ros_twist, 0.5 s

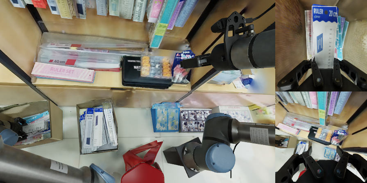R 375 -236 776, 48 1 -88, -3 -100 -2, 88. L 496 544 144, -2 -20 -98, 100 -8 0, 51. Camera 202 119 1159, 30 -30 -91, -37 -91 18

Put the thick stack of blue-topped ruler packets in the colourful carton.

right_twist: {linear: {x: 0.000, y: 0.000, z: 0.000}, angular: {x: 0.00, y: 0.00, z: 0.00}}
right_gripper: {position: 0.088}
left_twist: {linear: {x: 0.000, y: 0.000, z: -0.010}, angular: {x: 0.00, y: 0.00, z: 0.00}}
left_gripper: {position: 0.028}
